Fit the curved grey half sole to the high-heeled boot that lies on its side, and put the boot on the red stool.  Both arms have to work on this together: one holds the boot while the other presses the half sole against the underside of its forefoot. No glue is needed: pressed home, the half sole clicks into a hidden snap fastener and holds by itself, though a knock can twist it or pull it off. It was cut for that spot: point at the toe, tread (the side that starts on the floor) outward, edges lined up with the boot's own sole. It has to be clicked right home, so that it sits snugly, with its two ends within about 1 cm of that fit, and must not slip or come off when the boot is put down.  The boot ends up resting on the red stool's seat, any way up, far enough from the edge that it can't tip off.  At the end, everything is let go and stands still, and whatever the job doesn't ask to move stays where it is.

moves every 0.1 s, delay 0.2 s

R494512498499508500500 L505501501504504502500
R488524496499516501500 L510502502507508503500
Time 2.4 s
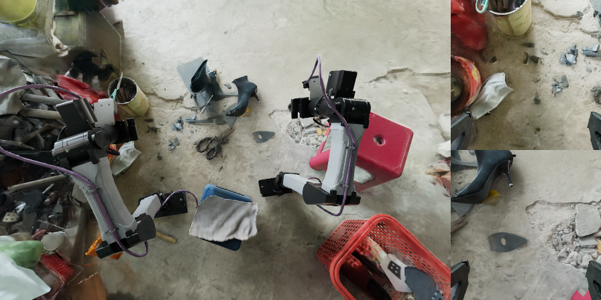C578 R584666328493589545598499518090 L425662301492588548599500516090

R483533494499523501500 L514502503511511505500
R486531496501529501500 L517497504514514506500
R489528501503533501500 L518495507515515506500
R490528502504535501500 L518495509515516506500
R490529502504536501500 L518496510515516506500
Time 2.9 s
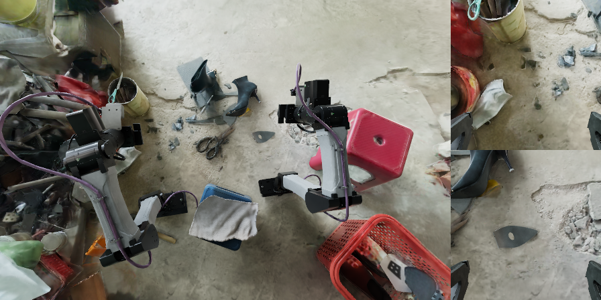C578 R577678324500592540600499502090 L428665300493584554600503508090

R490529501505536501500 L518496510516516506500
R491530501505536501500 L518495510516516506500
R490532501503536501500 L518493510517516507500
R490534500502535500500 L519493510516516507500
R489535499502535500500 L519494510516516507500
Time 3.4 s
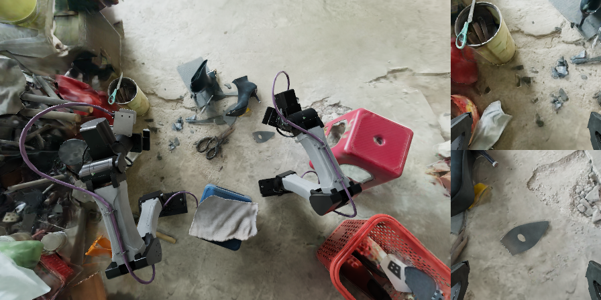C578 R570692322513592537594500467090 L435666301498574567599510492090

R489535497503535500500 L519493510516516506500
R489535497503535500500 L519493510517516506500
R489535496502534499500 L519492509517517506500
R489535496502534499500 L520492509517517507500
R495524496502525499500 L515490508513513505500
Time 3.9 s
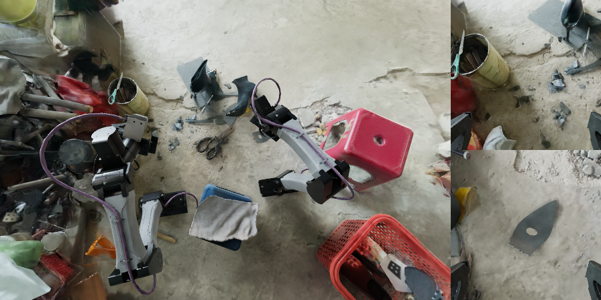C578 R562707321525593528576499435090 L441668303506563577595520477090

R497522495502523498500 L515490507513512505500
R497519495501522498500 L514491507512511504500
R496522494500520497500 L515494505512511504500
R498516495500515497500 L511492504509509503500
R499511495500513498500 L510491504509508503500
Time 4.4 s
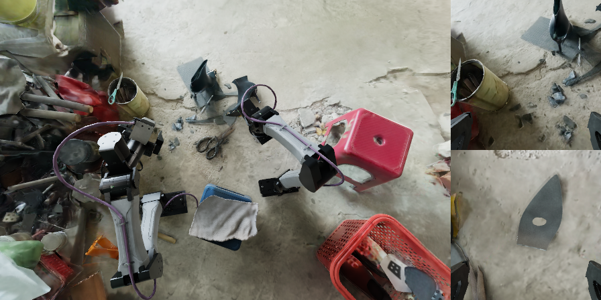C578 R557717320530593520553501415090 L445669304513554583590529468090

R499510495500511498500 L509491504508508503500
R499512494498510498500 L509494503508507502500
R498511494498509498500 L509494502507507502500
R499510494498508498500 L509494502507507502500
R498509494498508498500 L509493502506506502500
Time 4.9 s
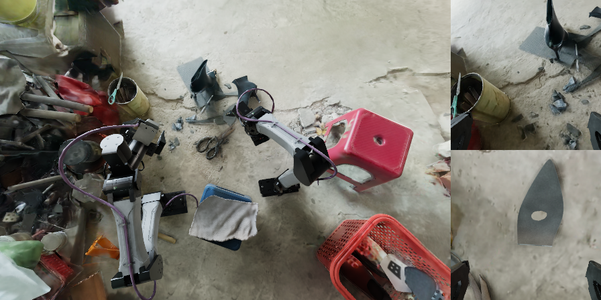C578 R555722320533593517541502409090 L447669305517549586587533464090

R498509494498507498500 L509494502506506502500
R499508494497507498500 L508495501506506501500
R500504495498505498500 L506495501505505501500
R501502495498503498500 L505494500504504501500
R501500496498502498500 L505494501504503501500
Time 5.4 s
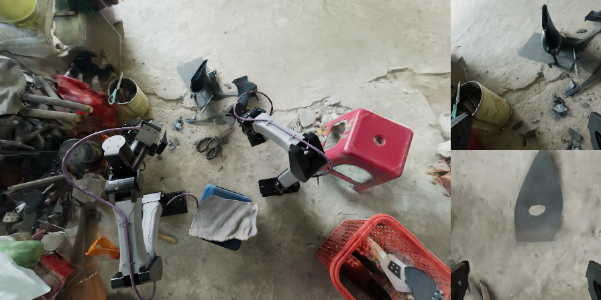C578 R554726319533593514533502406090 L449669305520546587585536461090

R502500496498501497500 L504494501503503500500
R502499496497500497500 L503494501503502500500
R502499496497500497500 L503496500502502500500
R503499496497500497500 L502497500
R504499495498500497500 L501498500
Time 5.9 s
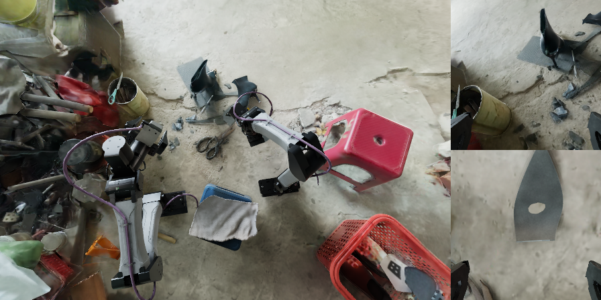C578 R553726319533593513531502405090 L450668306522544587584537460090

R504499495498500498500
R503499497
R503500499
hold
hold
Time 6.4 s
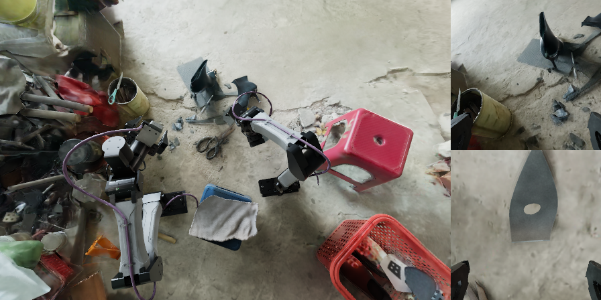C578 R553726318535593511531500405090 L450667306523543587583538460090

hold
R502514500500500500489
R502528499500500500489
R503539498500500500494
R502541500
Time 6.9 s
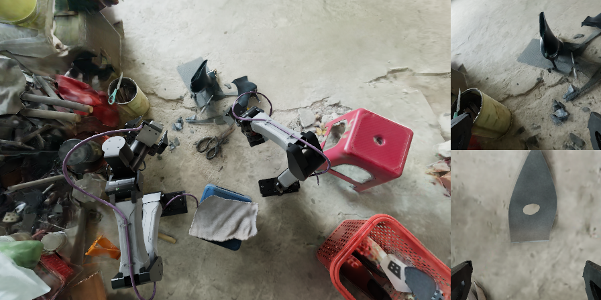C578 R554727317536593511531499405082 L450667306523543587583538460090

R499533504503500502500
R499526508504499503500
R500522508504499503500
R502519507503500502500
R503517506
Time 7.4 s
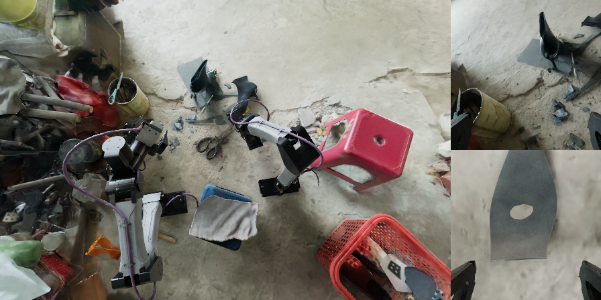C578 R556740315537592509531497405079 L450667306523543587583538460090

R503515506
R503514505
R503512504
R504512504
R505512503
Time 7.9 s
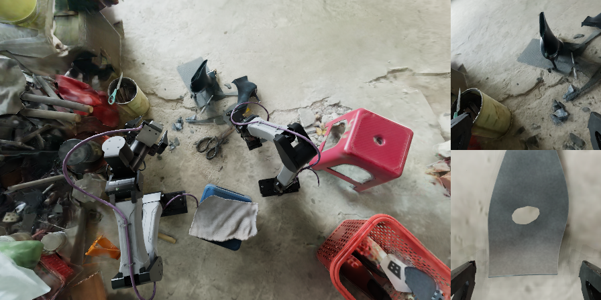C578 R556745317536593510530498405079 L450667306523543587583538460090

R505509503
R503507502
R502504503
R502504502
R503504501
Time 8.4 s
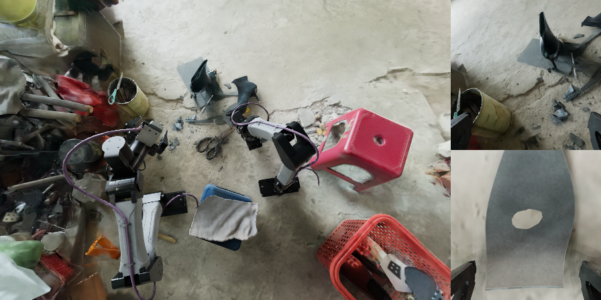C578 R557747317535593510530499405079 L450667306523543587583538460090

R503504501
R503503501
R502502501
R501501502
R501501502
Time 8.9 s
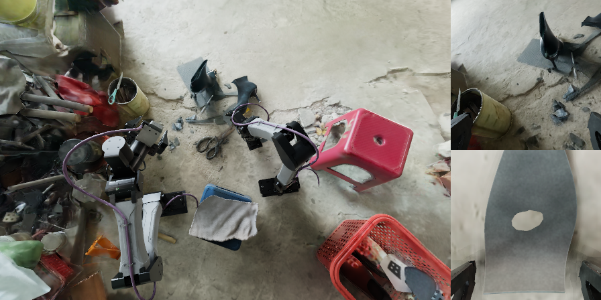C578 R557748317535593510531499405079 L450667306523543587583538460090

R501501501
R501501501501500500494
R501501501501500500494
R500501501501500500488
R500501501501500500488
R499501501501500501488
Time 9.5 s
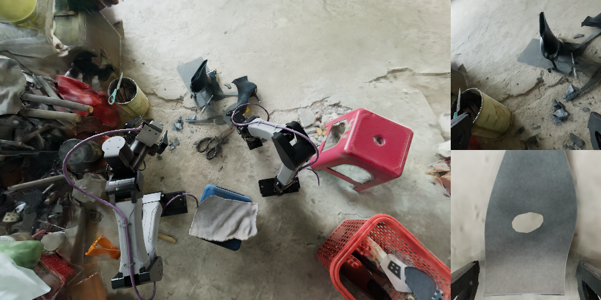C578 R557748317536593511532499405072 L450667306523543587583538460090

R499501501501501501488
R498501501500501501488
R498501501501501501488
R498500501500500501488
R498500501500500501494
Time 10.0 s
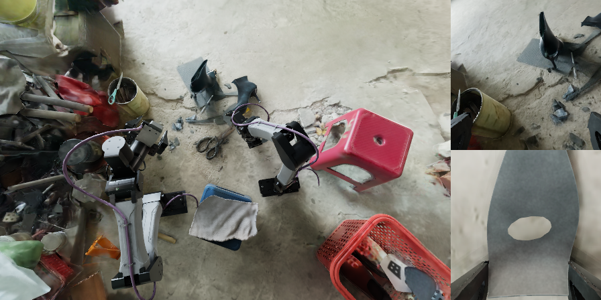C578 R558748317536592511532499405057 L450667305523543587583538460090

R498500501500500501494
R495486501502499504494 L503500500503503501500
R491471500503497507504 L507501501505505503500
R488457499504495509500 L511502502508508503500
R491460497502495508500 L510504502506507503500
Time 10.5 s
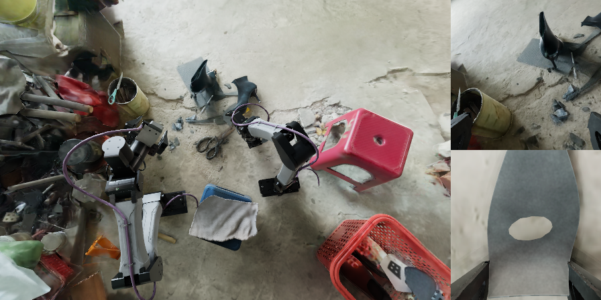C578 R558747317536593512532500405056 L450667305523543588583539460090

R489460492501492509500 L512506503507510503500
R486461490501489511500 L515504504509512504500
R486463490501489511500 L515506504508511503500
R483464490503487514500 L517506503510512504500
R481470487502485515500 L519503503512514505500
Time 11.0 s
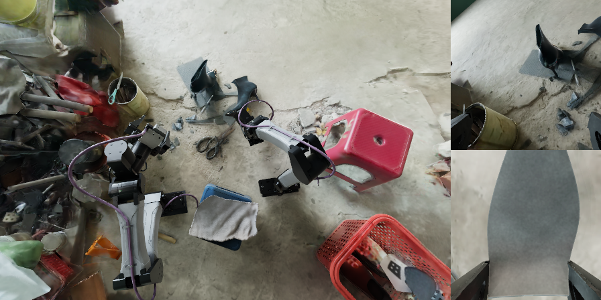C578 R553734319522595522536513408056 L453667306528536589577546457090

R478472485503483517500 L521504503514516506500
R473470487506481520500 L521503504515517506500
R471470489507481521500 L522501503516517506500
R468469492508481522500 L523500503516517506500
R467469493508480522500 L524501503516517506500
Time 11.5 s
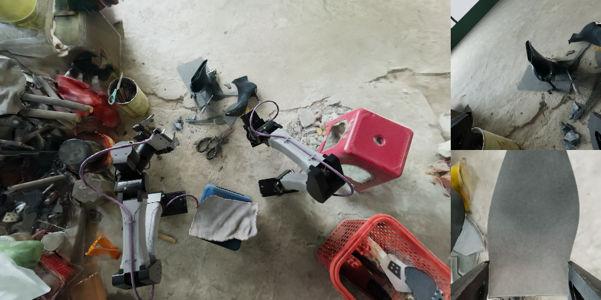C578 R548723317500595530545527415056 L459669307539527588567557452090

R466468493509480523500 L523503503515517507500
R466467493510480524500 L522504502515517507500
R466465494510480524500 L522504502515517507500
R466464495511480524500 L522504501516518506500
R466462496511481525500 L523504500515518506500
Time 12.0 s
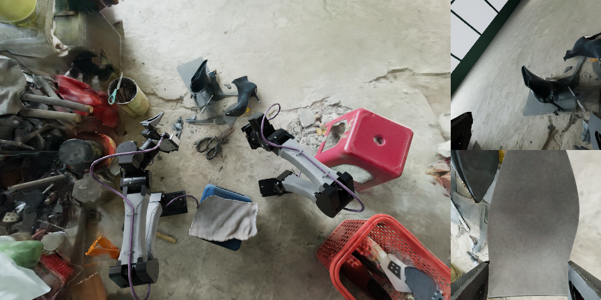C578 R538714314470589535551546428056 L466670308554516583553570452090

R466462494512480525500 L522504499516517506500
R466460494513480526500 L523503498516517507500
R465458494514480526500 L522504497516517507500
R465455494514480527500 L522504497516517507500
R465453494515480527500 L521504496516517507500
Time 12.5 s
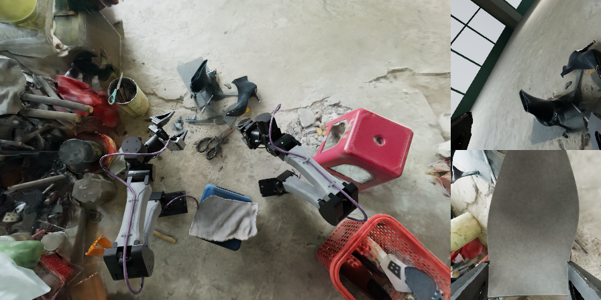C578 R530706312443575535549565441056 L472672311568509573538580454090

R466451494515480528500 L522506495515517506500
R466450493516479528500 L521507495515517506500
R467448492517479528500 L521507495515517506500
R467447491517479528500 L520506495515516507500
R468448491517479528500 L520504495516516507500
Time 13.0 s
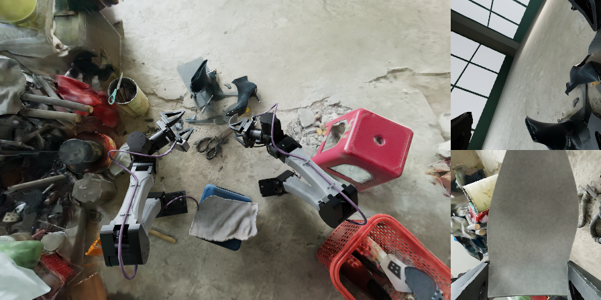C578 R520697311421553530538581456056 L479673312580504560524590463090

R471450491515481527500 L519501495516516506500
R474452490515482525500 L517500497514514505500
R478453489514484523500 L514501496512512504500
R484459489512487518500 L510501496508509503500
R487463489511489516500 L508502496507507503500
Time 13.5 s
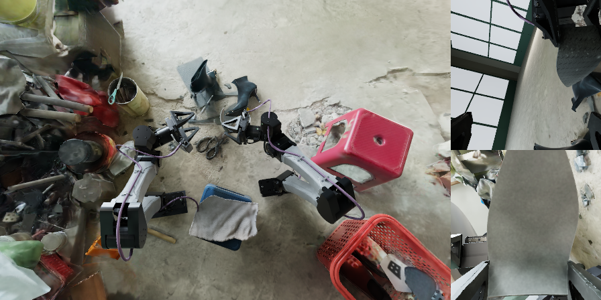C578 R511688310406528519522593470056 L486675313589502546511596475090

R489466489510490514500 L507503497505507502500
R490470489510490513500 L508505498504506502500
R490472488509490512500 L507506498503506502500
R490472487510490511500 L507506498503506502500
R490472486509490511500 L506505498503506502500
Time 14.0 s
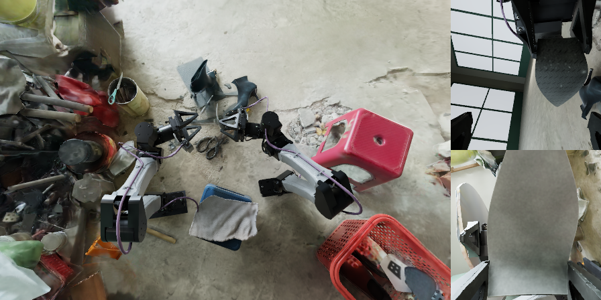C578 R508681311402515515511597476056 L488675313592501539506598483090

R491474486509490510500 L506506498502505502500
R493477487508491509500 L504506498500504501500
R495480488507493507500 L503506498499503501500
R496481488507494506500 L502507498498502501500
R497483488507494505500 L502506498498502500500
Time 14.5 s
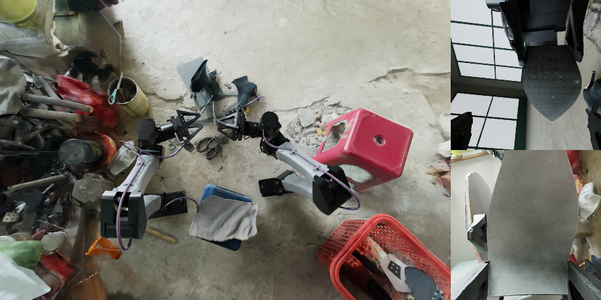C578 R505678310401507510505598480056 L490674313594501535504599488090

R497484488506494504500 L502507498497502500500
R498486490505495504500 L502507498497501500500
R499489493504497503500 L501505499
R500491496503499502500 L500503499
R501494498 L500503499
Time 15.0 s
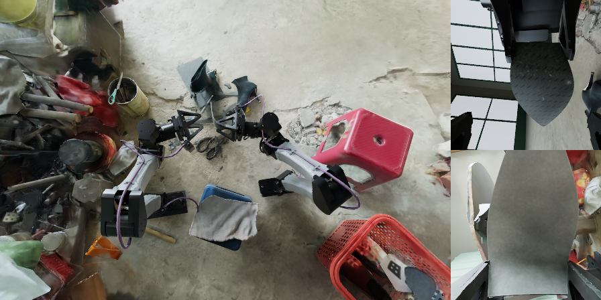C578 R504676308400504506503599483056 L490675313594501533503599488090

R501497500 L500503499
L500503499
R500501502 L500503499
R500501502 L500503499
R500501502 L500502499
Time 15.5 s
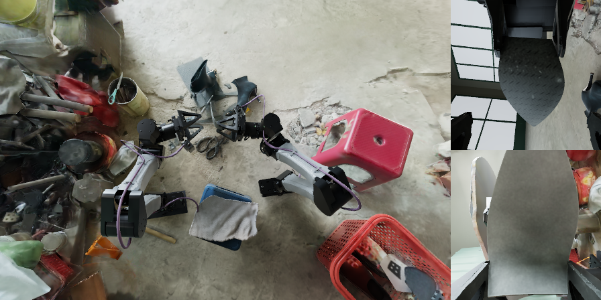C578 R505674307400502505501599486056 L490675312594501533503599488090

R500501502
R500501502
R500501502
hold
hold
hold
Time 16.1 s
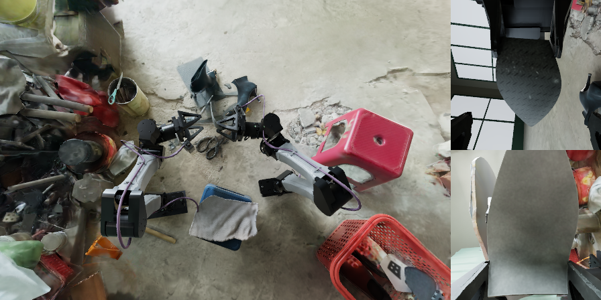C578 R505674307400502505501599485056 L490676312594502533503599487090

hold
hold
hold
hold
hold
